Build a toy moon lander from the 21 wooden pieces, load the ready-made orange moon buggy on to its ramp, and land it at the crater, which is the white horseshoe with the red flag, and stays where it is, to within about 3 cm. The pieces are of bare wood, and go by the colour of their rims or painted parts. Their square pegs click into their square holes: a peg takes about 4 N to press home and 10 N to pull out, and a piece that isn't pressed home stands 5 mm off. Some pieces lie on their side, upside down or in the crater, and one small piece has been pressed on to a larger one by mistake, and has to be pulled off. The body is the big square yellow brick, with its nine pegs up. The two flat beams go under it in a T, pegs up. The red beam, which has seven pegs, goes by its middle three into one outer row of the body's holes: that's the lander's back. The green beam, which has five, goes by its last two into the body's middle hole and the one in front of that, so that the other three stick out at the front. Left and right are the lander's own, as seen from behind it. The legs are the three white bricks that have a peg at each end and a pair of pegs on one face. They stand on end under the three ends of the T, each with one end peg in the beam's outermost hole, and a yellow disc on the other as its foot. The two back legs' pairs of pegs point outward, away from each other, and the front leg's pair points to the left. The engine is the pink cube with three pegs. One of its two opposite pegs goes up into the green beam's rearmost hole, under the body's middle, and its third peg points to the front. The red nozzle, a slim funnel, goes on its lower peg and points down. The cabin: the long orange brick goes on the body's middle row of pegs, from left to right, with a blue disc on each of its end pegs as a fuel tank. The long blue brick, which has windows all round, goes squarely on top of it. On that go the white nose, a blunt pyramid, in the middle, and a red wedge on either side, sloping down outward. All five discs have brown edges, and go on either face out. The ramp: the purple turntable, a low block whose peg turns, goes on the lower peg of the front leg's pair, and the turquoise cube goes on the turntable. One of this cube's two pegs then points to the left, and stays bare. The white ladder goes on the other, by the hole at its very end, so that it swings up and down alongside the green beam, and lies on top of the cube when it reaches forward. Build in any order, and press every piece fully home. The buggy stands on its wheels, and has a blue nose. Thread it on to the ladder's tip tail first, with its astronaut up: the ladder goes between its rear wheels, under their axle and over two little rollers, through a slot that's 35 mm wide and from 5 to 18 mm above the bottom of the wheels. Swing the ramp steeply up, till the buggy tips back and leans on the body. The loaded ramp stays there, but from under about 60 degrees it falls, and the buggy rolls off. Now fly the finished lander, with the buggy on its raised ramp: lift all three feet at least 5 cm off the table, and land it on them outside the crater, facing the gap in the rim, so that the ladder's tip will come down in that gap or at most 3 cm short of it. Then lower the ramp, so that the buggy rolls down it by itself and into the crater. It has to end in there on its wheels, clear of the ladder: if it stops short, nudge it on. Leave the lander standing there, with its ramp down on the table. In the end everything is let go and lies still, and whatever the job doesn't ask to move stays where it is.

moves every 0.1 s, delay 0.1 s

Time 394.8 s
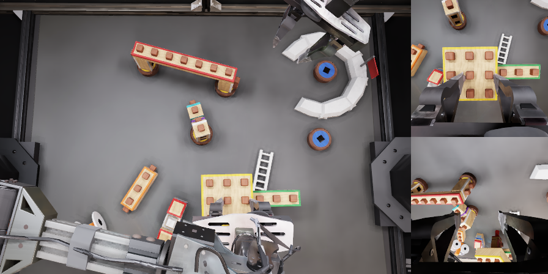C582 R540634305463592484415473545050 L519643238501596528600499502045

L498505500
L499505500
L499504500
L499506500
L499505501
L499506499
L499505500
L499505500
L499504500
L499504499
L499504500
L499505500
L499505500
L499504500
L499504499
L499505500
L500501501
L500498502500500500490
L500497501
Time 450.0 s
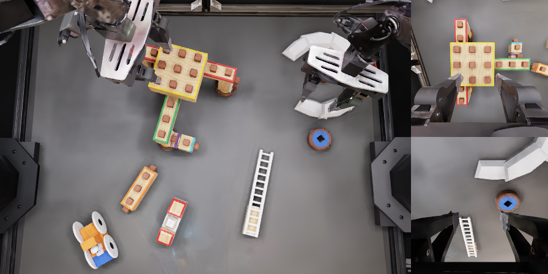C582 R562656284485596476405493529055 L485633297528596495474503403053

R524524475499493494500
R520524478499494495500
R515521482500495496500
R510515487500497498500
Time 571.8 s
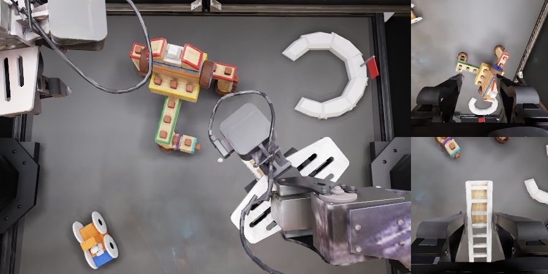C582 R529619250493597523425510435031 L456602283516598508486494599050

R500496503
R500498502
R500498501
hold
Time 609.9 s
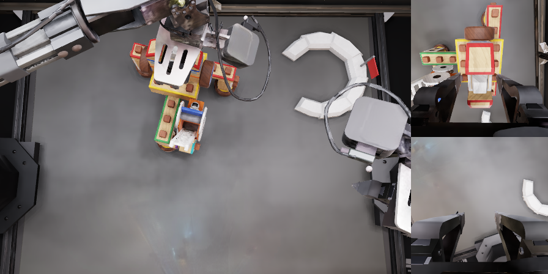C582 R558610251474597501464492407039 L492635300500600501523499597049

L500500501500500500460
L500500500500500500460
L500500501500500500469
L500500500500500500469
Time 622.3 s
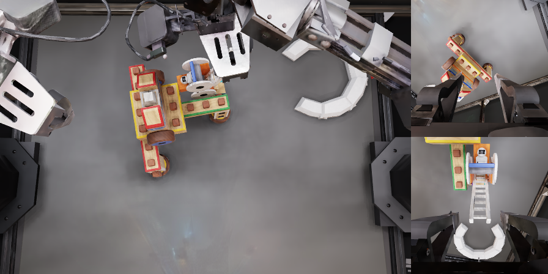C582 R512626300503600498521498402055 L451608271517598506416511553050

R504487501501500503500
R504487500501500503500
R505486501501501503500
R505485501501501503500
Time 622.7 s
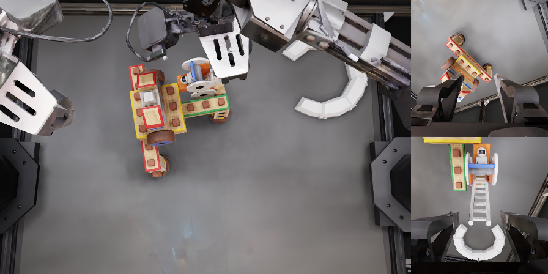C582 R513626300502600498521498402055 L451608271517598506416511553050

R504487501
R502493500
R501497500
hold
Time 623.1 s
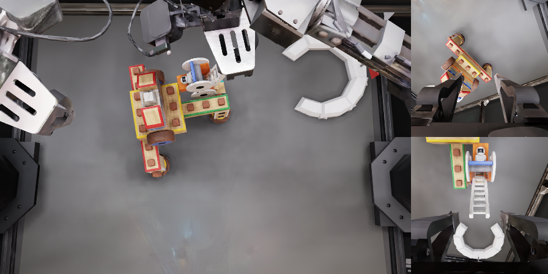C582 R513623300500600499521499402055 L451608272517598506416511553050

hold
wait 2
R500505501
R500509501
R500511501
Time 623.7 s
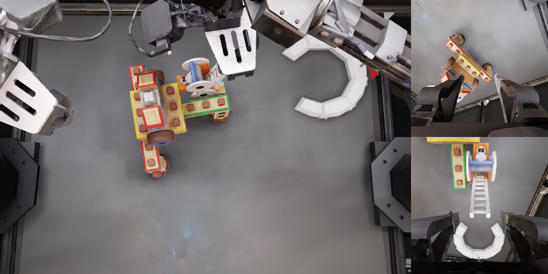C582 R513624300500600499521499402055 L451608272517598506416511553050

R500510501
R500509501
R500508500
R500507500
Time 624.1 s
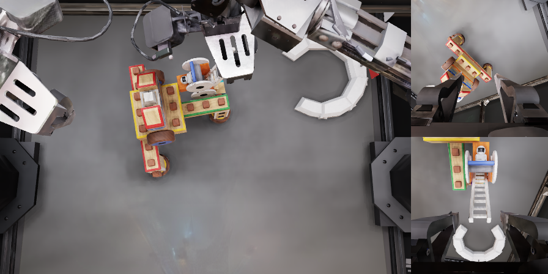C582 R514627300500600499521499402055 L451608272517598506416511553050

R500506501
R500506500
R500505500
R500503500
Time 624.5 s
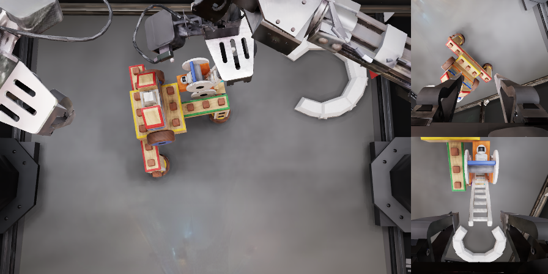C582 R514629300500600499521499402055 L451608272517598506416511553050

hold
hold
hold
hold
R500501500500499500466
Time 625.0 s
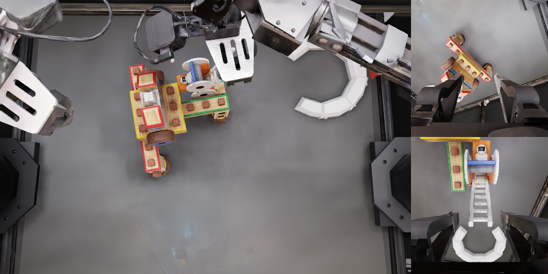C582 R514629300500600499521499402055 L451608272517598506416511553050

R500501500500500500466
R500500501500500500479
R500500501500500500492
R500501500500500500492
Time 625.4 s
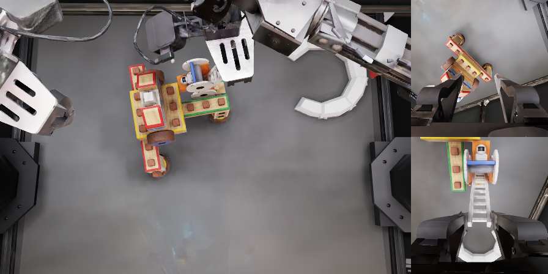C582 R514629300500600499521499402030 L451608272517598506416511553050

R500500501501500500492
R503501501
R507502502500500501490
R514504503
R520505504499500502490
R528509505499500503490
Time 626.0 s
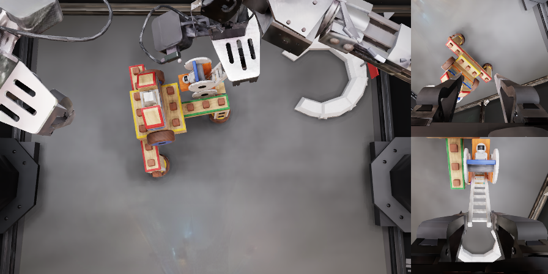C582 R517630301497600500522500402030 L451608272517598506416511553050

R535513506499501503490
R538518505498501503490
R538522505498500503490
R527517504
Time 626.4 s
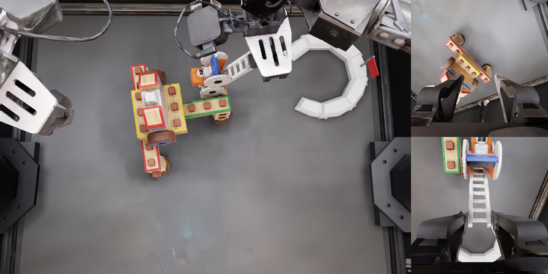C582 R529634304491600499521501402030 L451608272517598506416511553050

R525521503499500502490
R527527503499500502490
R523523502
R522529502497501501490
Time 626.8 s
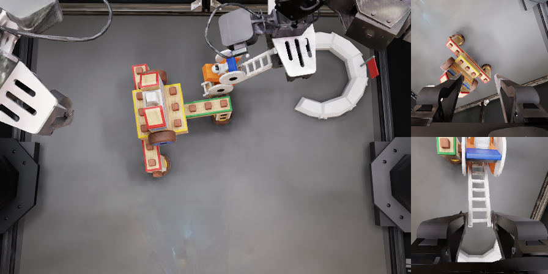C582 R536640305487599499521502402030 L451608272517598506416511553050

R524534502497500502490
R519530501497500501490
R517534499497500500490
R518539499497500501490
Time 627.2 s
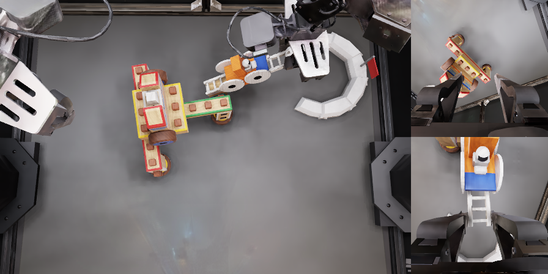C582 R543648308483598499521502402030 L451608272517598506416511553050

R513534498497500501490
R510536497497500501490
R509540497497500502490
R507536496497500501490
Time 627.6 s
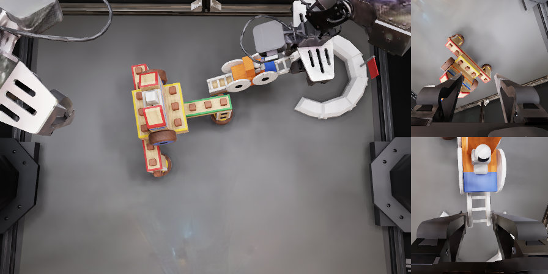C582 R548657309479598498521503402030 L451608272517598506416511553050

R503535495497500501490
R501533495497500501490
R501533494496500501490
R499526493496501500490
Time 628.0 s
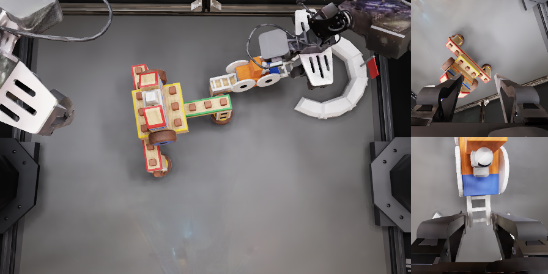C582 R549666310476597498521503402030 L451608272517598506416511553050

R498523493496500500490
R498522493497500500490
R498521492497500500490
R498520492497500499490
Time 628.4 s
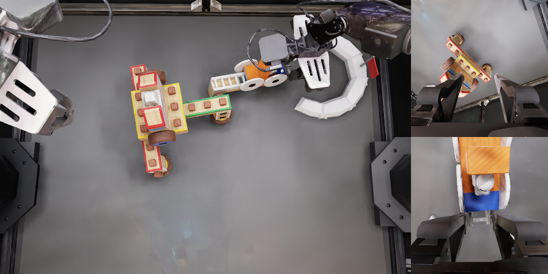C582 R549670310474597498521503402030 L451608272517598506416511553050

R497517492497500499490
R498517493496500499490
R498518492496500499490
R498517493497500499490
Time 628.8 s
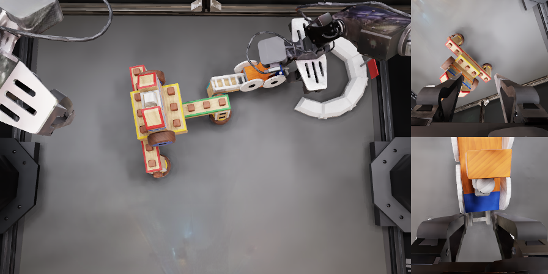C582 R549672310474596497521503402030 L451608272517598506416511553050

R498514493497500499490
R499512493497500499490
R499511492497500499490
R499510492497500499490
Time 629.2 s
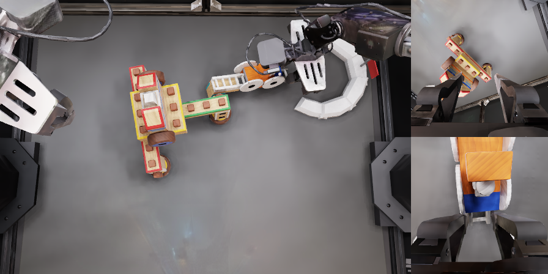C582 R549674310473596497521503402030 L451608272517598506416511553050

R500511492497500498490
R499510493497500498490
R499508493497500499490
R499504495
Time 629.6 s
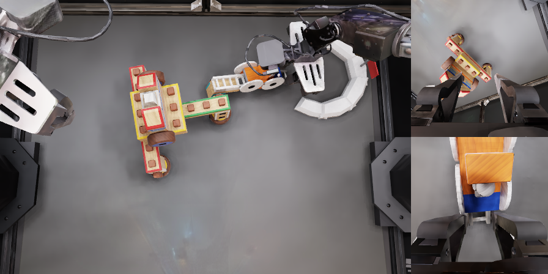C582 R549676309474596495520501402030 L451608272517598506416511553050

R500503496
R499502496
R499501497
R499500498
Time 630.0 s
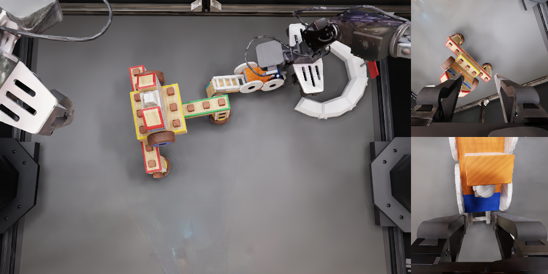C582 R549676308474596495520500402030 L451608272517598506416511553050

R499500498
hold
hold
R499500499500499500514
R499499499500499500509
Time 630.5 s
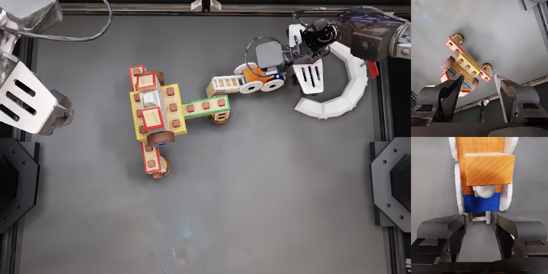C582 R548676308474596494520500402033 L451608272517598506416511553050

R500500501501500500505
R503499505
R504500505
R503500505
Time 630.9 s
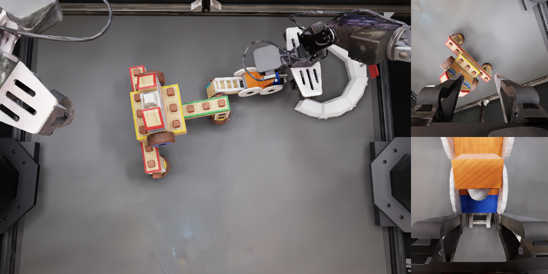C582 R548676306474596494522500402039 L451608272517598506416511553050

R504492505 L495500498501504499500
R504484504 L490501497502508499500
R505468504 L481503493504514498500
R506456505 L474504491506518497500
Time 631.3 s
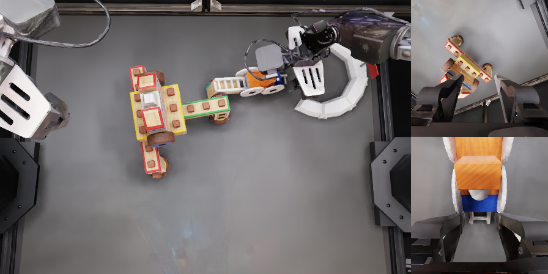C582 R549673306476597493522499402039 L448609271518598507422510561050

R507440506 L467508488509525496500
R509428507 L461511487510529495500
R516426499501509501500 L466513488510527496500
R523428491501516500500 L472514490509522497500
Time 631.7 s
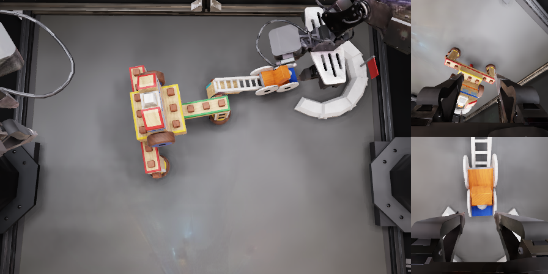C582 R555649306475597494515498401039 L434612266527596511450505586050

R530435482501523500500 L481513493506516498500
R535440477502527501500 L487511495505512499500
R540448472502531501500 L494508497502507500500
R544454468501533501500 L498505499501503500500
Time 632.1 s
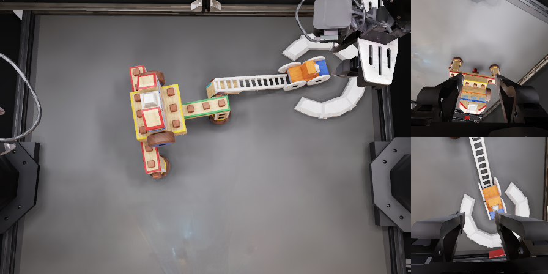C582 R565630298474596504484499401039 L430615265530594512461501592050

R545463466500534502500 L500504499
R545469466501534503500 L500503500
R538479471500529503500 L501502500
R531486477500523503500 L501502500
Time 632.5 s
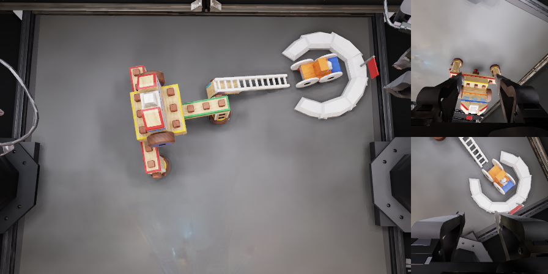C582 R581618287473595516445498417039 L429615265531594512462500592050

R522492484500517502500 L501502500
R516496489500513501500
R509499496500507499500
R503501499499503499500
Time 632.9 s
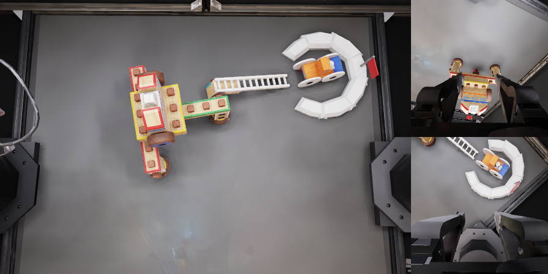C582 R588615282473594521431497428039 L430615265531594512462500592050

R499502501
R498502502
R499502502
R499502502
R499502502
R499502502
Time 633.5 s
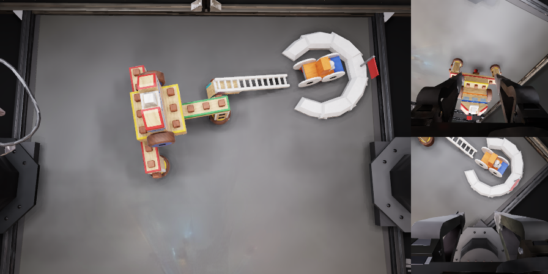C582 R588615281474594521431496428039 L430615265531594512462500593050

hold
hold
hold
hold
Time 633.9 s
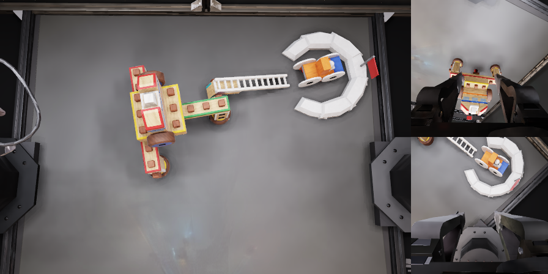C582 R588615282474595520431496428039 L430615265531594512462500593050

hold
hold
hold
hold
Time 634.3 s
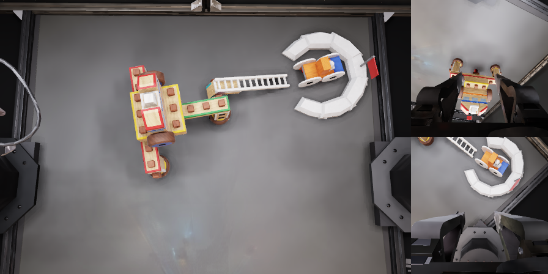C582 R588615282474595520431496428039 L430615265531594512462500593050

hold
hold
hold
hold
